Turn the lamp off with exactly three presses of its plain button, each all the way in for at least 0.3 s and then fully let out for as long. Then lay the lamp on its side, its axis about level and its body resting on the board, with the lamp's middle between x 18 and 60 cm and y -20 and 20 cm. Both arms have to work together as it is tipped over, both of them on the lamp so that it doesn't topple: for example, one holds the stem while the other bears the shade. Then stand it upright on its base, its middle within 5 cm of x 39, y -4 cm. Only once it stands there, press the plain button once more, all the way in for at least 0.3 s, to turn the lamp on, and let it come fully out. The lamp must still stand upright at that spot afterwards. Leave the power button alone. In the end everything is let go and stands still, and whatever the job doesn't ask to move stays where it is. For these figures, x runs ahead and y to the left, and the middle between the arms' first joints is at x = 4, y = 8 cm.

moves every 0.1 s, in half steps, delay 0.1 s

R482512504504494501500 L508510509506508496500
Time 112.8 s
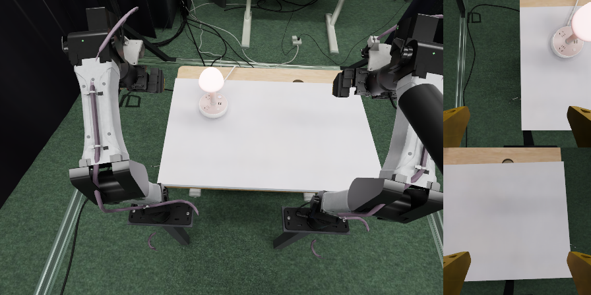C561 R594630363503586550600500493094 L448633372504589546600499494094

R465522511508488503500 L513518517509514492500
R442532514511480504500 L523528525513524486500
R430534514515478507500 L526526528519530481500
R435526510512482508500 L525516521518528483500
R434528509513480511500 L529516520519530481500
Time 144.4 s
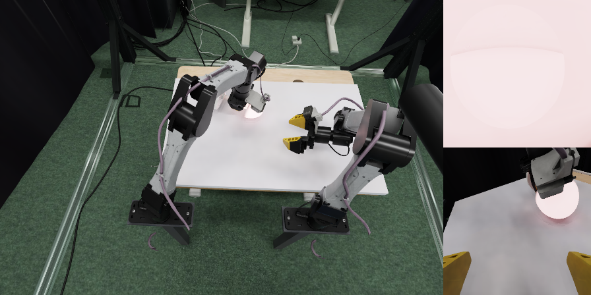C561 R561686364409529529535518592093 L521698404497597523458520411022

R529506478526488473500 L533422496500496462490
R518506498524490479500 L541408491495496447490
R508504507517494487500 L554400478491494438490
R508500509509496492500 L561394468490496435490
R506498508506498496500 L566394461490496435490
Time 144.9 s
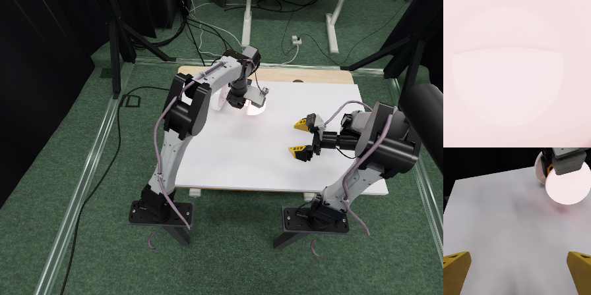C561 R564687360411536528532505595093 L524693403517597517466522409022

R505500510506498496500 L567392459490496435490
R505500510 L564392460490494435490
R504500508 L560392459490494437490
R503500505 L562394455488494437490
L562396453488494437490
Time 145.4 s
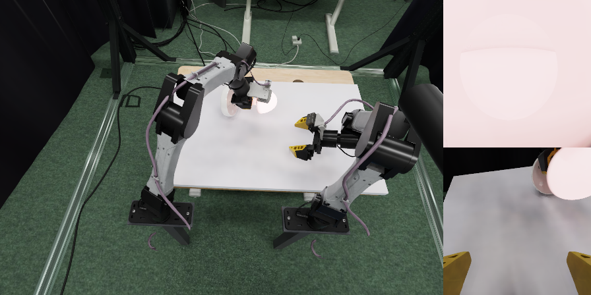C561 R565687361412537528531502595093 L534687397546588511478523405022

L561400451486496436490
L560404448484496435490
L558408446481498437490
L555412443479500438490
L552418439478500440490
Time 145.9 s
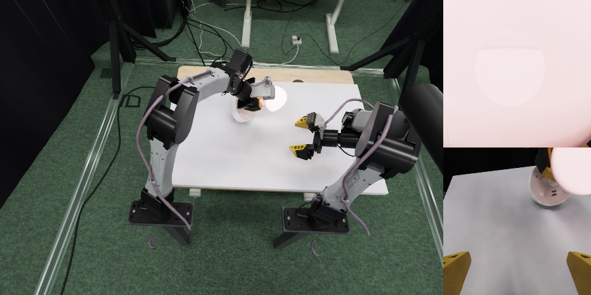C561 R565687361411537528531502595093 L543682392573568510492523403022

L550422441478502440490
L545428441476502441490
L543434441473504442490
L539442441472506446490
L536448444469508447490
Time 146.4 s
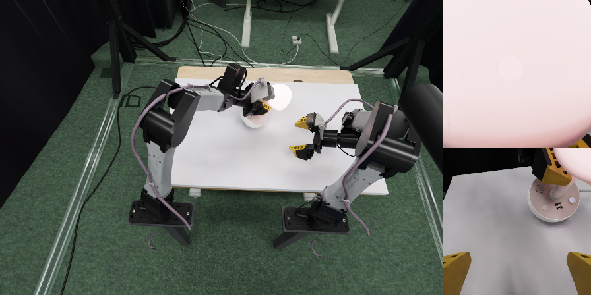C561 R565687361411537528531502595093 L549679388591539512505518402022

L531458451471510448490
L526480460468510451490
L517504468465510461490
L513512473465508467490
L513510479472508478490
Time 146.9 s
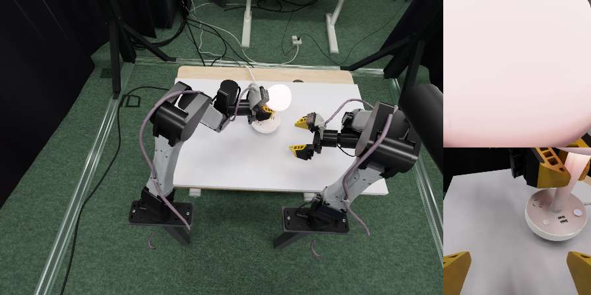C561 R565687361411537528531502595093 L552678384599507509509508401022

L514506484481506487490
L515500488490506492490
L515506488493506496490
L515510488494506498490
L515514488496506501490
